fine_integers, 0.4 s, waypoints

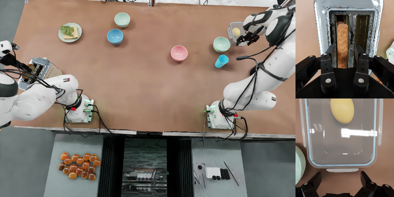R 536 -734 69, 0 0 -100, 8 -100 0, 88. L 166 818 220, 0 -12 -99, -26 -96 11, 44. Camera -260 12 1116, 28 0 -96, 4 -100 1
53624,-73391,6914,-31387,-1241,-58,8842,16591,81753,21968,29981,-3974,212,4437

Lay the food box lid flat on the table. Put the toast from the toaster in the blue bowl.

54326,-73697,6201,-31384,-1297,-1,8841,16652,82282,21516,29989,-3816,-230,4356
